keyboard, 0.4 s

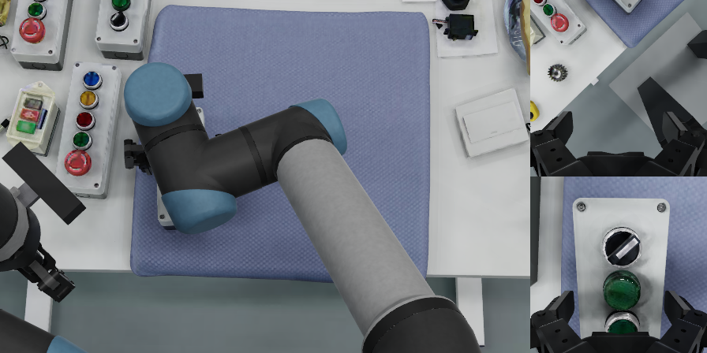R -123 1175 358, 0 100 0, 100 0 6, 85. L -267 949 182, -1 100 1, 72 1 -70, 85. Camera 1274, 0 96 28, 100 0 0

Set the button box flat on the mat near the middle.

R> x40
